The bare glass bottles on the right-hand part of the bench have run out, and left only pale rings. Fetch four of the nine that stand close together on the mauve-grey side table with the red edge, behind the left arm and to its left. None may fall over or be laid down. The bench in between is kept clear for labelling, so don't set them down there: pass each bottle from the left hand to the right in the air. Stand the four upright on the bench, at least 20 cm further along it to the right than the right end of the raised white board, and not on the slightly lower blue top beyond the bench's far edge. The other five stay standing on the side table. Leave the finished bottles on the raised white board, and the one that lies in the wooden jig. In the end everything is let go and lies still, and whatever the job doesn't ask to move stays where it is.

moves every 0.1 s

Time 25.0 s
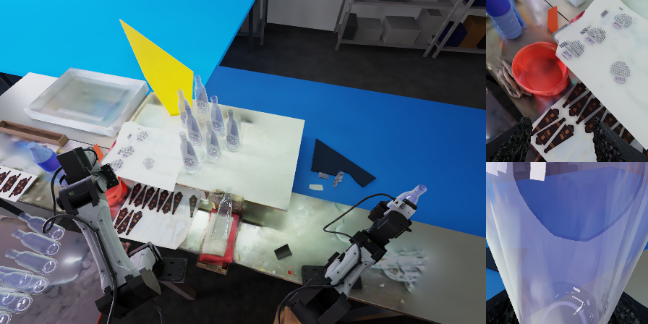C555 R632702343567531567571500429060 L388669350463572559585500553051

R540502473503519496490 L468518481499482499500
R540500473503518495490 L467518480500482499500
R539499472503518495490 L468518479500482499500
R539498472503518495490 L468518479500483500500
R539498472503517494490 L470517480500484500500
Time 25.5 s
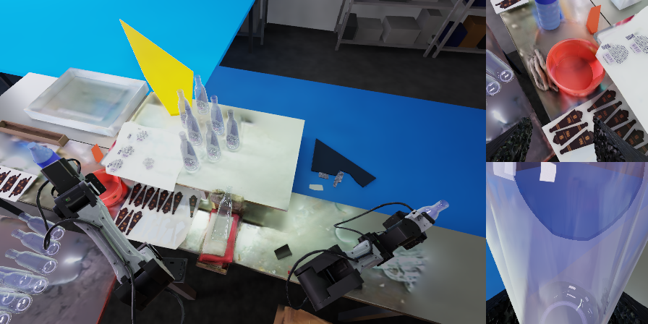C555 R647707332580532550553500415060 L376674342450572548570500572051

R539498472503517494490 L470517479500484499500
R539496471503516493490 L469517478500484499500
R540492472503516493490 L469518478500484499500
R541488472503515492490 L469521479499485498500
R543485473503515491490 L469521480499485498500
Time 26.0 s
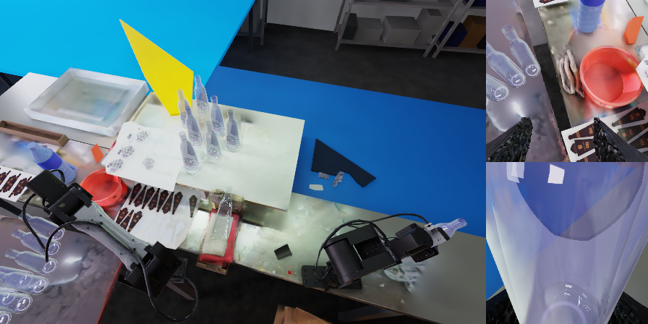C555 R661716320588536532534500406060 L363678332439571536551500586051

R546481473503514490490 L468521479499485498500
R546482473503514490490 L468521477499485499500
R545484472503513490490 L468521475500485499500
R543486472502513491490 L468521475500486498500
R543488471502512492490 L468520476500487498500
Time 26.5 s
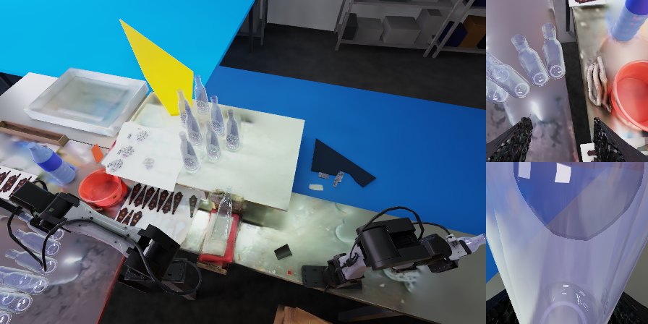C555 R675717310592534519520500402060 L351682323434571524534500594051

R542489471501512492490 L468521477500488498500
R542491471501512492490 L469521477500488499500
R541495471501511493490 L470522477500489499500
R539498471501511494490 L470522476500489499500
R538501470501510494490 L469522475500489498500
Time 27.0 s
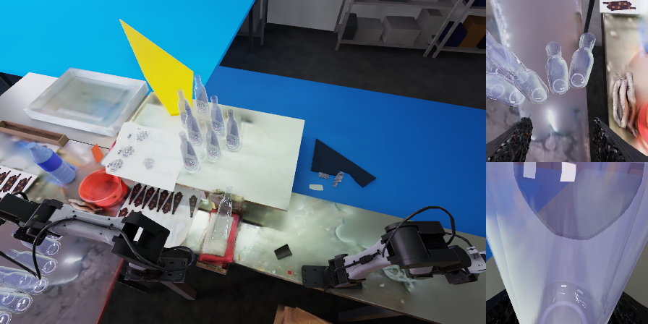C555 R690721300594532508509500400060 L339687314431571514520500598051

R534505473500509494490 L469522475500489498500
R530509476500508495490 L470521475500490498500
R521510483500506495490 L471517476500491500500
R514507487500505495490 L474513478500492501500
R510502490500504494490 L477509482500493501500
